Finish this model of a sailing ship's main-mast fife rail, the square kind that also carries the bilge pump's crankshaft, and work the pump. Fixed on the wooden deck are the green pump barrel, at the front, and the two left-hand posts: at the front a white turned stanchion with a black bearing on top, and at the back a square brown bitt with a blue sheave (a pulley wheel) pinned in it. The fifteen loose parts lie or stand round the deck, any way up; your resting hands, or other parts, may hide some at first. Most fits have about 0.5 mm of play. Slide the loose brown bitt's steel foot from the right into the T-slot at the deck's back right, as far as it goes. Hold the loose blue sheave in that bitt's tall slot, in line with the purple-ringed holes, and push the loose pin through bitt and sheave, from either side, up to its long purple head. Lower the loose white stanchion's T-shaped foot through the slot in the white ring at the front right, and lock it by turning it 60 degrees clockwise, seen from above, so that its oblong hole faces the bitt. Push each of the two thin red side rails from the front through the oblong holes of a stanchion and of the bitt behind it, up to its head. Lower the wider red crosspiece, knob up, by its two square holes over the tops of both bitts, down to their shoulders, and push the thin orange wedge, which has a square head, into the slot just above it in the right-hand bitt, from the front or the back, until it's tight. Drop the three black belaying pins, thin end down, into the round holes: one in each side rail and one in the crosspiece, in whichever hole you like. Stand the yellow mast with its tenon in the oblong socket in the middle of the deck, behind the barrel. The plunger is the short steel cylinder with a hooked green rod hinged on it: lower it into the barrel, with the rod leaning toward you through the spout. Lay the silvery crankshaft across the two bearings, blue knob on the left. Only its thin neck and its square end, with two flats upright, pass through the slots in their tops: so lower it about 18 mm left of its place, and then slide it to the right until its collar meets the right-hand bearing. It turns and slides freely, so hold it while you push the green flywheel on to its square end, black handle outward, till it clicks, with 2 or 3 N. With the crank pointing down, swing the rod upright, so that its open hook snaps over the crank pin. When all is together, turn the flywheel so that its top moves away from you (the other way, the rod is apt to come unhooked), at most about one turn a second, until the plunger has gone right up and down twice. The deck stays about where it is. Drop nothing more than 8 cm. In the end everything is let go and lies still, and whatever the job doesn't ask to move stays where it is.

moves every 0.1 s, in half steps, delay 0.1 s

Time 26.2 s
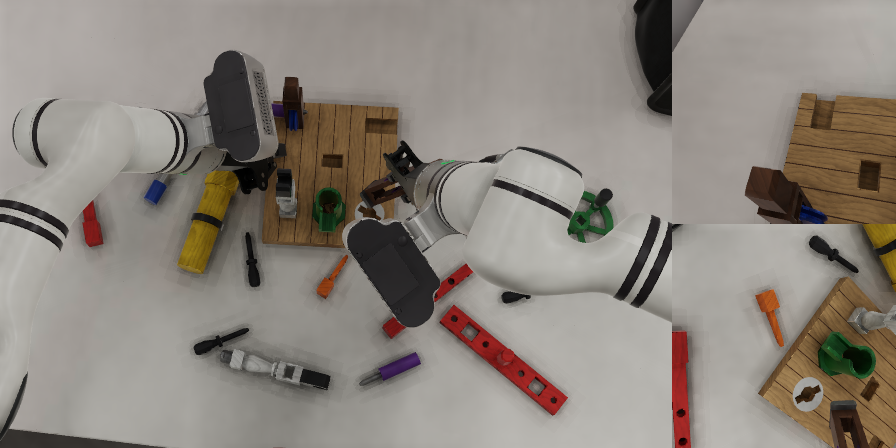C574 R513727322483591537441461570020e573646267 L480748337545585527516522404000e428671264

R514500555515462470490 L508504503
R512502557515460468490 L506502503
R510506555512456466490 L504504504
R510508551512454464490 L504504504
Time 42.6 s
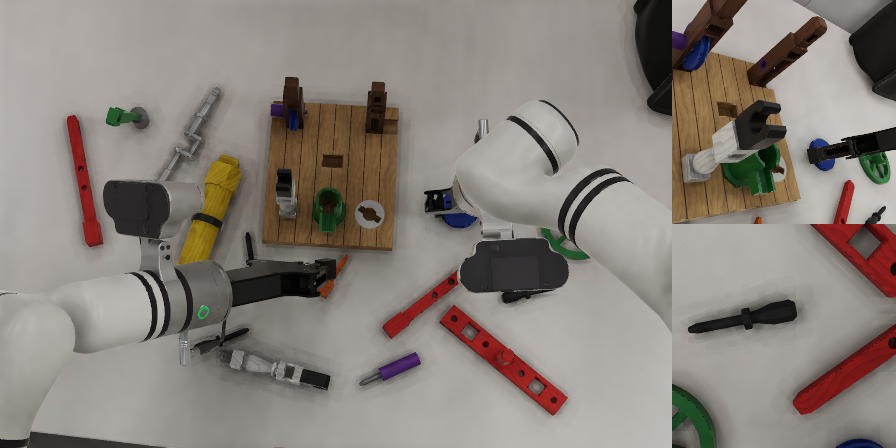C574 R530754322498599517400499495043e560646271 L495728299571563529570434471002e424683224

R496468500502502504490 L498502498500500502515e471492507
R492458499505504508490 Le459490509
R483464492510510519490 L492502503
R472474485513516531490 L496502502
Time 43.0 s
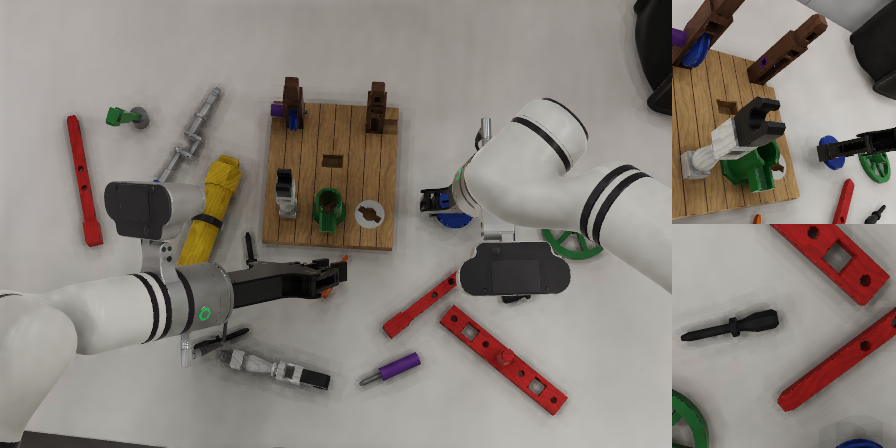C574 R528748321493598519400494498043e566643271 L495728299571564529570435471019e420682225

R470478479514518535490
R472476483512518535490 Le461486514
R470478481510514535490 Le453484515
R470478483510514535490e560538445 L492500505
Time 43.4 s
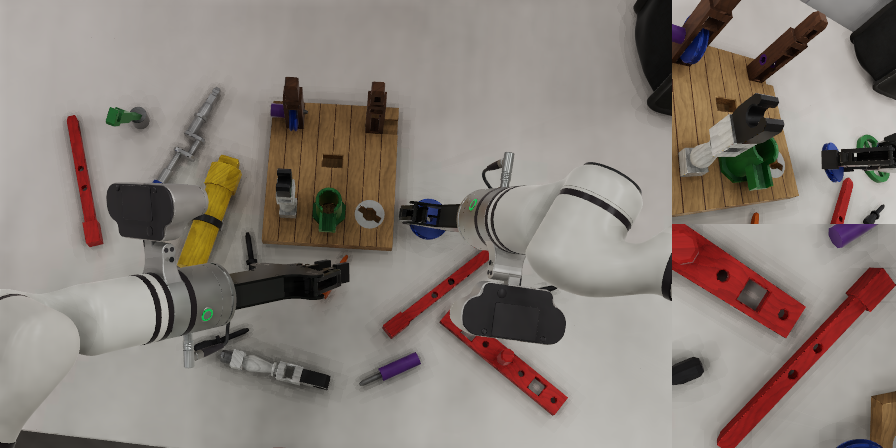C574 R520743316472592529405469509043e582643265 L495728299571564529570435472019e417681226

R465478478508516539490e555548434
R463480472507518542490
R459478472505516544490 Le469486513
R455476473505514546490 Le467486514
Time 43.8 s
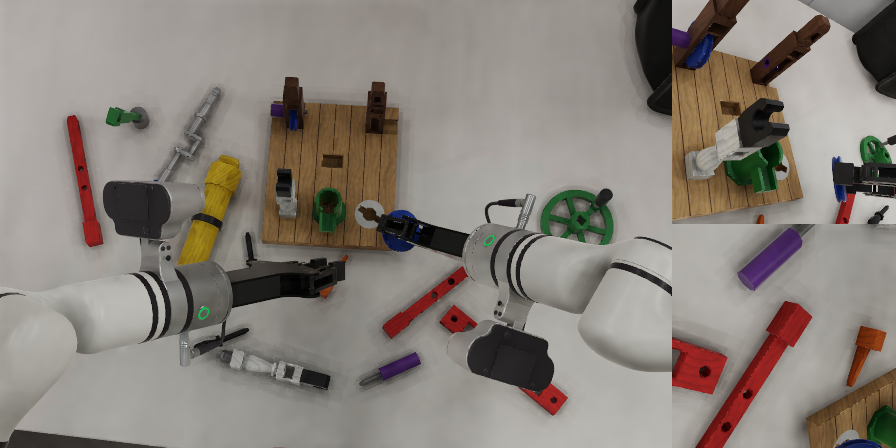C574 R512739311451579538420442517043e592652252 L495728299571564529570435472019e415681227

R463480478502512538490 L496500502
R470484481501508528490
R483490494502504514490
R494498499
